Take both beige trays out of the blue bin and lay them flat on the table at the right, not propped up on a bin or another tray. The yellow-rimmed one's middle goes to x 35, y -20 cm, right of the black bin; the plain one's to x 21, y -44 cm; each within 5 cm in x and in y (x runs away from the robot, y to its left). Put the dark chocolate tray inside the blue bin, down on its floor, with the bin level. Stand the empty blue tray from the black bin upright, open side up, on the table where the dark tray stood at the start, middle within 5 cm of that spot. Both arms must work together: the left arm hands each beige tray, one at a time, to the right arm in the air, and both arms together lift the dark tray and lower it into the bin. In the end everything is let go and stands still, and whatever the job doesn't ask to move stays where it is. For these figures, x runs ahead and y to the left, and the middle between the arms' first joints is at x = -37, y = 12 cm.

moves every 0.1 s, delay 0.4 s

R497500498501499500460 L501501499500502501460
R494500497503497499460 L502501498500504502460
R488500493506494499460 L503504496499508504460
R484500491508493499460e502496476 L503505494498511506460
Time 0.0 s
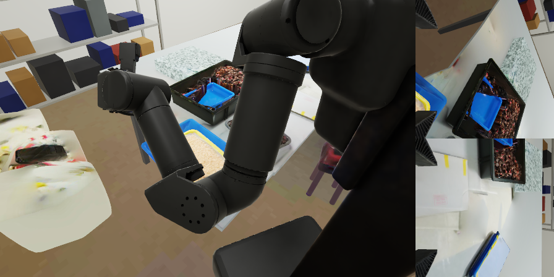C542 R659606486449558563576496565108e665598370 L455607419509557582599498490108e504591310

R481502487509491498473e505492470 L504507492497513508460
R478504483510489497483 L505508491497515509460
R475504484511488498493 L506509490497517510472
R475504484510489498500e507489475 L506509490497517510486
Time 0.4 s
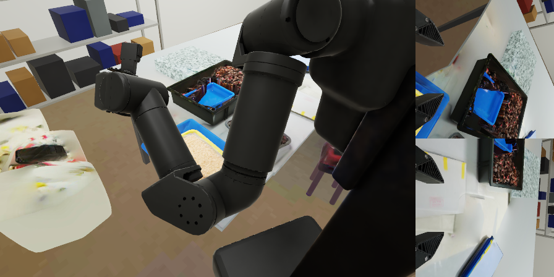C542 R655605485445554564572491569066e663598367 L457607418514557581598503481066e503590308

R476503485510489498500e516485476 L507509490497517509495
R475506482510488497500 L507509490497516509500
R475505483511488497500 L506509490497516509500
R475504485511488498500e515488489 L506509491497517509500
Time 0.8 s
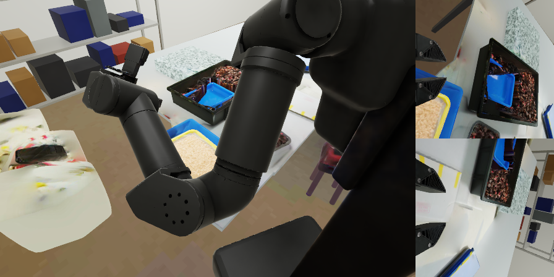C542 R644604480436544563558474577045e663595356 L459610415525563574588517456021e498584304

R475503486511489498500e523485492 L506509491497517509500
R475506483510488497500 L506508491497517509500
R474505483510487498500 L506508491497517509500
R475503485511488498500e518491504 L506508491498516510500
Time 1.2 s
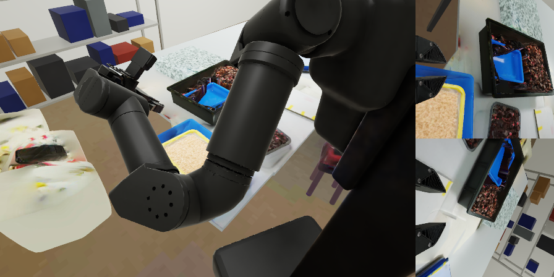C542 R633604474427536559544458580045e667592350 L462612411532569565572526436021e493580302

R474501486511488497500e521490507 L506509490498516510500
R474505483510487496500 L507508490497517509500
R474503485511488498500 L506508491497517509500
R474501486512488498500 L506508491497517509500
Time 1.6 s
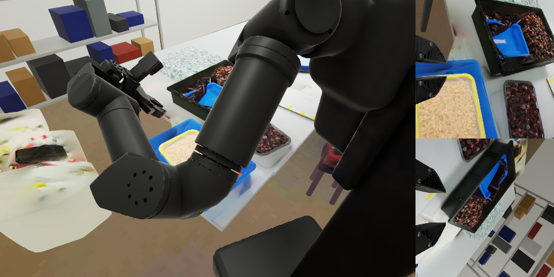C542 R624604469420530552530445578045e672589349 L464615408536575555553532422021e488576302

R474500487512488498500e510499515 L506508490497517509500
R474500487512488498500e511499516 L506507491497517510500
R474502485511488497500 L506508491497517510500
R474500486511488498500 L507508491497517509500
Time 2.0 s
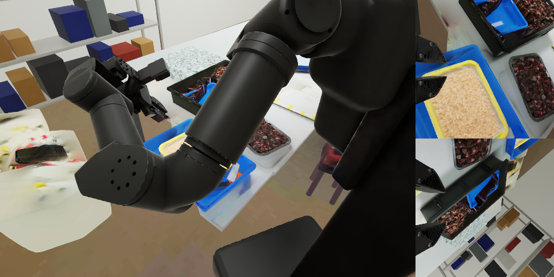C542 R614605462413526542514432572045e677587353 L467617405538582544528535411021e483572303

R474499487512488498500 L506508490497517509500e487484503
R474499487512488498500 L506507491498517509500e487484503
R474499487512488498500 L506507490497517509500
R475499487512488498500 L507508490497517509500
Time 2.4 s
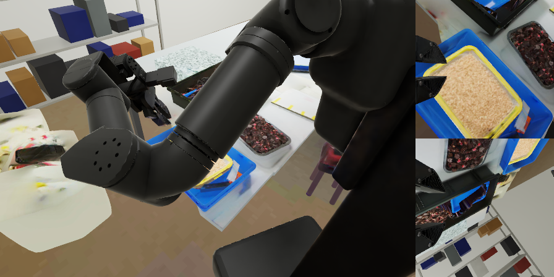C542 R603605457408523531500420560045e678588359 L469620401535588532500534406021e479568305

R474499487512488499500 L507507491498517510500
R474499487513488499500 L508506492498517510500
R474496487513488498500 L508506492498518509500
R473492487513488498500 L507506492498518509500
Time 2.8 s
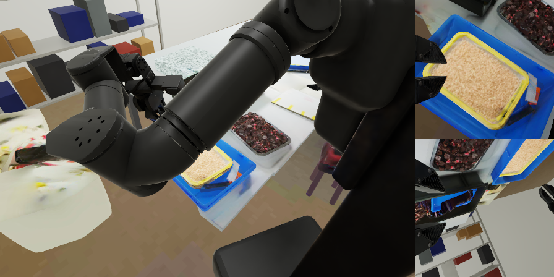C542 R593605451404522519488411545045e677591366 L471623397529593521474529408021e474562306

R474489487512488498500 L506505492498516509500
R477487488511489499500 L507504494498514507500
R482489490509491499500 L506504495498511506500
R485491492507493498500 L504503496499509505500
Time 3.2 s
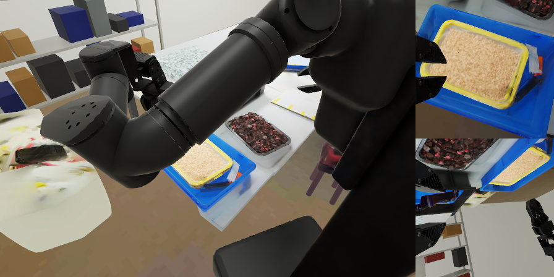C542 R581604444403523505478405523045e673594375 L474626393518598511445520419021e471559309

R488493493506494498500 L503502497499507503500
R491494495505496499500 L502501498499505503500
R493495496504497499500e505496509 L502501498500505503500
R494496496503497499500e507496509 L503501498500504502500
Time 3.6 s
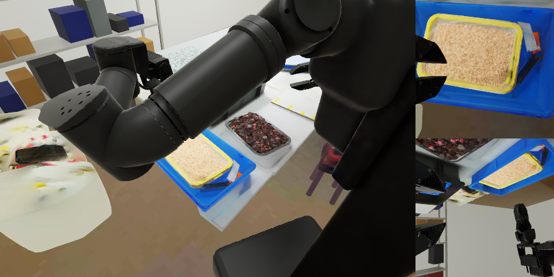C542 R573600440403525495475404508045e671595381 L476627391510599507431512428021e469557310

R496498497502497499500 L502501499
R496498497502498500500 L502502499499502501500
R496497498502498500500 L501501498499503501500
R495497497502498500500 L501500499500503501500
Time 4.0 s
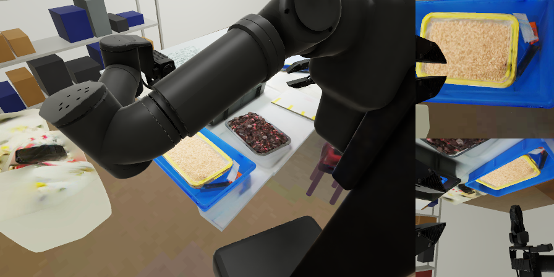C542 R570598438404527492473404502045e671595384 L476628390507600506427509433021e468557311

R495497497502498500500 L501501499500503501500
R498498498
R499499498e505497504
Re505497503
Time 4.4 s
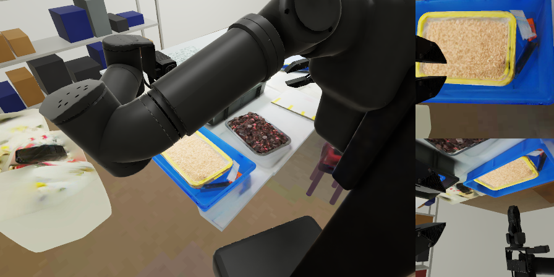C542 R569597438404527490473404499045e672595386 L476628390506600505425508435021e468556311

hold
hold
hold
L500503500
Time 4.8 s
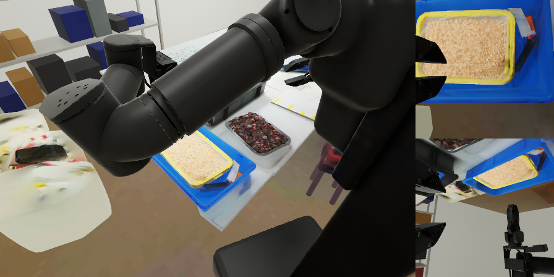C542 R568596437404527490473404497045e672594387 L477628390506600505424507436021e468556311

L500506500
L499512498
L497517498
L497522497
L497525497
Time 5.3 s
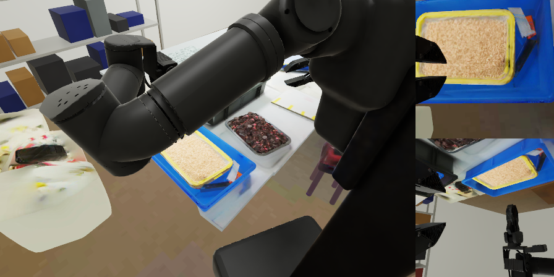C542 R568596437404527490473404497045e673594387 L477629390505600505423507436021e468556311

L498527496
L498528497
L498527497
L498523498
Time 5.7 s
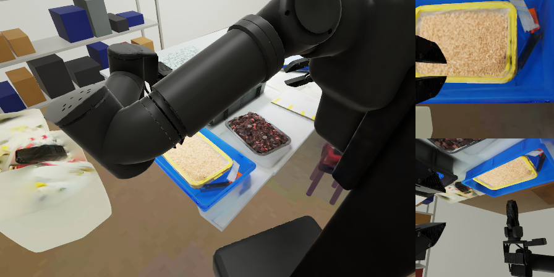C542 R568596437404527490473404497045e673594387 L476636389505600505423507437021e469558312

L499515498
L499512499
L499513499
L500512499
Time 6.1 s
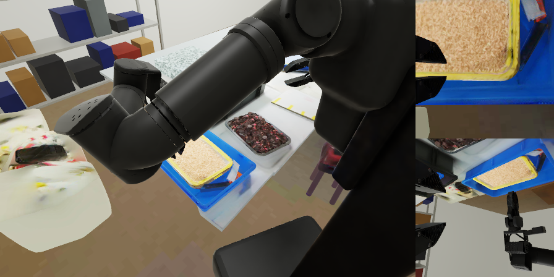C542 R568596437404527490473404497045e673594387 L475647388505600505423507437021e470562312

L500508499
L500507500
L500507500
L500507499
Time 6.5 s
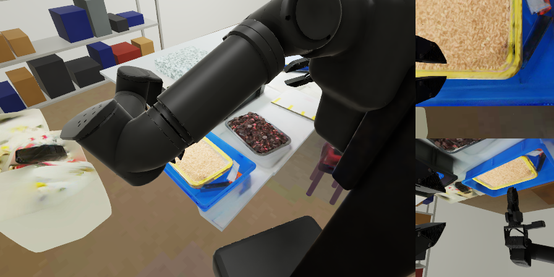C542 R568596437404527490473404497045e673594387 L474653388505600505423507436021e471565313

L500506499
L500504499
L500504500
L500505500
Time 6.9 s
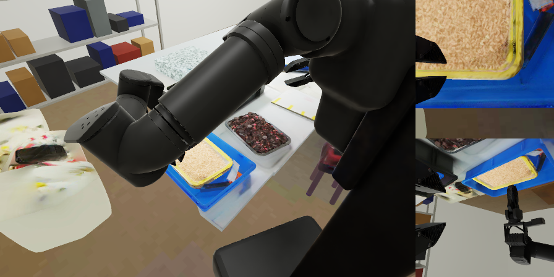C542 R568596437404527490473404497045e673594387 L474655388505600505423507437021e472566314

L500504499
L500502499
hold
hold
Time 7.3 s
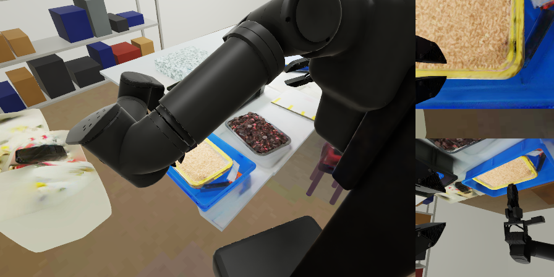C542 R568596437404527490473404497045e673594387 L474657388505600505423507436021e472566314

hold
L499502499
hold
hold
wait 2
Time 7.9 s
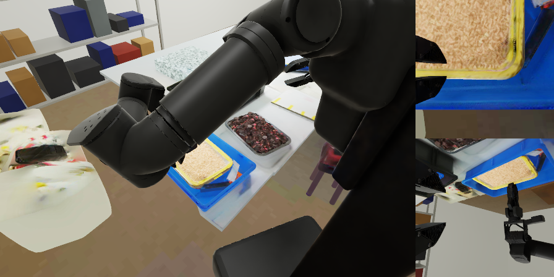C542 R568596437404527490473404497045e673594387 L474657388505600505423507436021e472567314

L500500500500500500479
L500500500500500500479
L500500500500500500487
L500500500500500500488
L500500500500500500488
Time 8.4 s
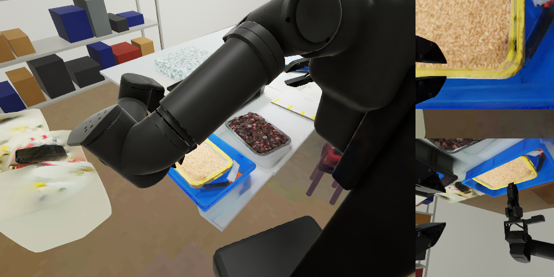C542 R568596437404527490473404497045e673594387 L474658388505600505423507436017e472567314

L500500500500500500488
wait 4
L500499500
L500498500
L500493500
L500487500
L499479502
L499474502
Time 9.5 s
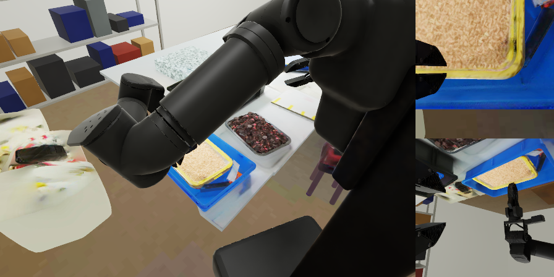C542 R568596437404527490473404497045e673594387 L474657388506600505423507436012e472566314

L502470505501501501490
L506468508501503501490
L513468515501505500490
L517469520501506500490
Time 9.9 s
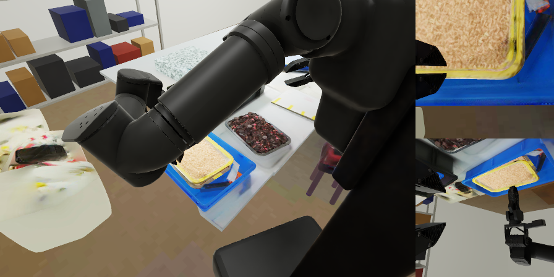C542 R568596437404527490473404497045e673594387 L474651387506600504423507436012e471564313

L524470526501509500490
L528471528501510500490
L529470530501511501490
L529470531501511501490
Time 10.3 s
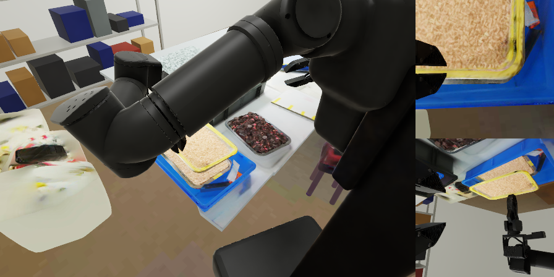C542 R568596437404527490473404497045e673594387 L478640390506600504421507440012e468559315

L529470533501511500490
L531470534502511499490
L531470534502510499490e501511543
L531470533502510500490e501504545
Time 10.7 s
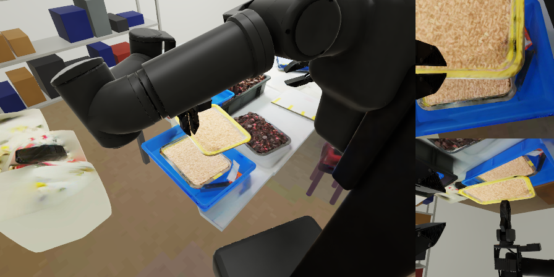C542 R568596437404527490473404497045e673594387 L489629400506600502413506451012e462555326

L529469532502510501490
L531470531501511499490
L531470531501510499490
L527470531501510501490
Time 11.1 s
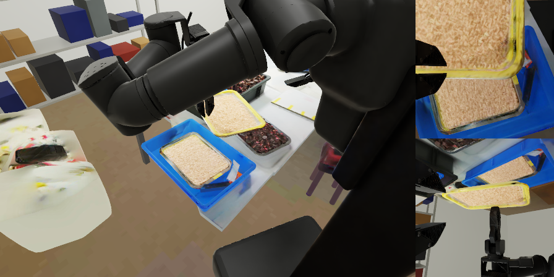C542 R568596437404527490473404497045e673594387 L502616413506600501406506466012e463561344

L524473527501509501490
L521477524501507501490
L515483517501505500490
L510488512501503500490
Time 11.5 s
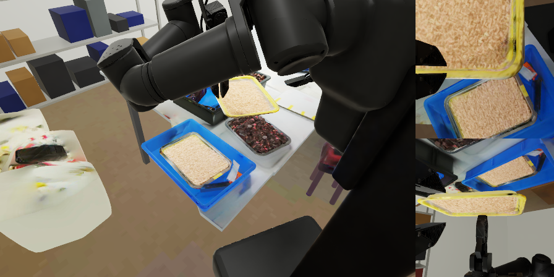C542 R568596437404527490473404497045e673594387 L513607423507600501403507478012e464560360

L504494506e499487507
L502497502e498490503
L498498500
hold
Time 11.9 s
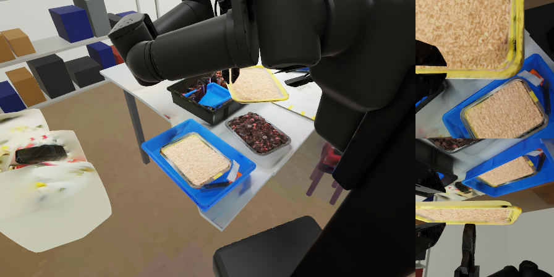C542 R568596437404527490473404497045e673594387 L521599432507600501401507488012e466553373

hold
hold
hold
R496501500
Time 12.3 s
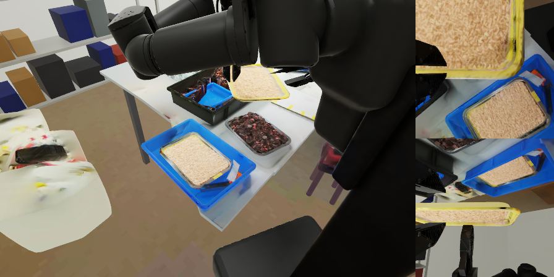C542 R568596437404527490473404497045e673594387 L521598432506600501401506488012e466551375

R493502500
R486503499
R483504499
R487502499
R489502500
R490503500
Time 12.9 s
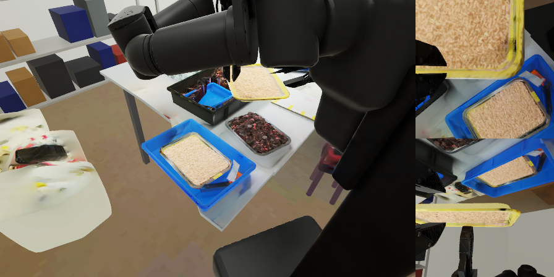C542 R566597437404528490473404497045e672595387 L521598432507600501401507488012e466550375

R490502499
R492501500
R493501500
R496501501
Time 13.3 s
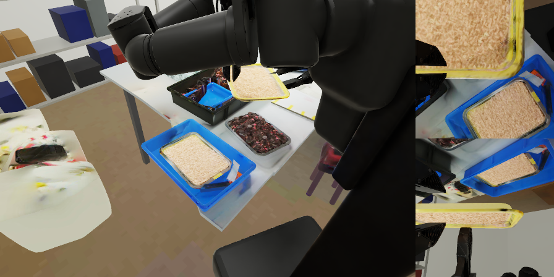C542 R561599436404527490473404497045e668596387 L522598432507600501401507488012e466550375

R496501500
R495501500
R494501500
R495501501
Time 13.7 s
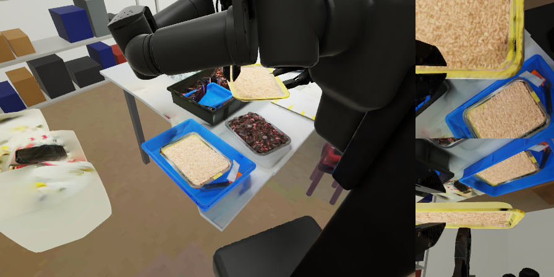C542 R558599436404527490473404497045e666597387 L522598432507600501401507488012e466550375

R497500501500500501460e502499503
R499500501500500501460e503498502
R500501500501500500466
R499497499500500501486
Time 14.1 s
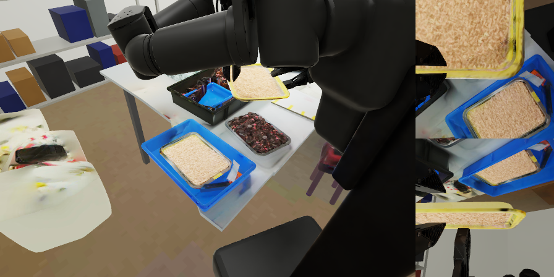C542 R557600436404527490473404497045e665598387 L522598432507600501401507488012e466550375

R499497499500500501486
R499497499500499501486
R499497499
R499497499
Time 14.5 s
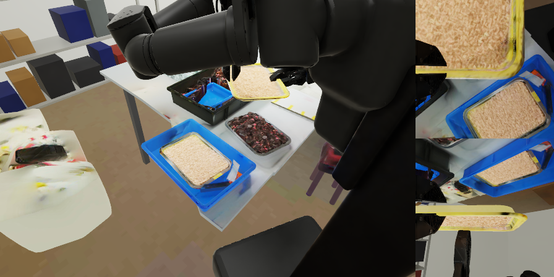C542 R557601436404528490473404497015e665598388 L521598432507600501401507488012e466550375

R499497499
R499498499
R499498499
R500498499
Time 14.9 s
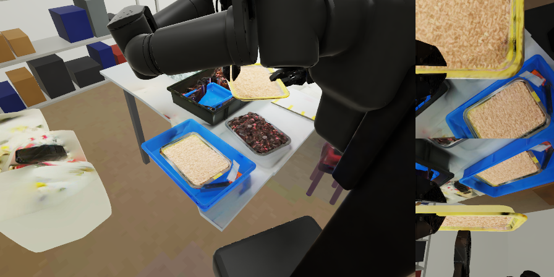C542 R557601436404527490473404497015e665598388 L521598432507600501401507488012e466550375

R500498499
R500498499
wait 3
L501501500500501500514
L501501500500501500510
L501501500500500500508
R500504502
R501504503
R501504502
R501504502
R501502502 L499485500
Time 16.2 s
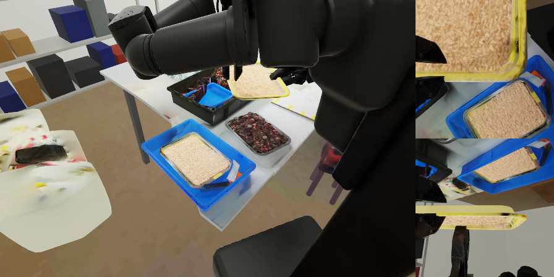C542 R556599436404526489475403497016e665598388 L522598432507600501401507489021e466550375

R501502501 L499470500
R501501501 L499476503
L498491503e498489502
hold
hold
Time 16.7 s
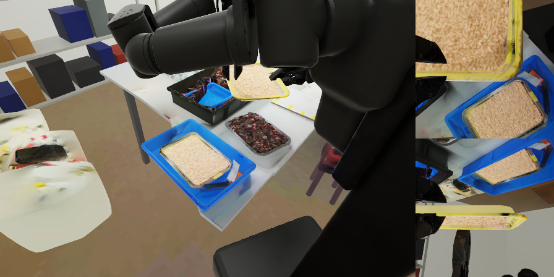C542 R556600436404526489474404497016e665598388 L522595431507600500401507488021e466549375

hold
hold
R499500502499501500490e500500499
R497501509498503500490e499501500
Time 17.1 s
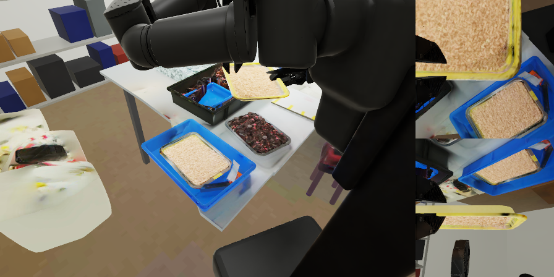C542 R556600436404527489474404497016e665598388 L522591432506600501401507489021e465545376

R494503518497506500490e497501501
R491504528495509500490e495502502
R490505536494512501490e494502503
R490508544493515501490e493502504
R492512551492517501490e492502505
